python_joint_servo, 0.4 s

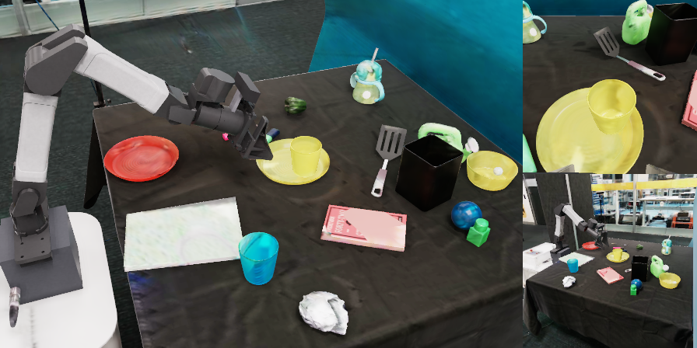R joints -1 109 68 14 0 0, 527 -8 100, 89 -2 -47, -2 -100 1, 73. Camera 175 -959 805, 27 74 -61, 94 -34 0
arm.servo_j([-0.013, 1.910, 1.189, 0.240, 0.006, -0.005])
arm.gripper.move(0.073)

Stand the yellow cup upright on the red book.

arm.servo_j([-0.015, 1.961, 1.207, 0.258, 0.002, -0.001])
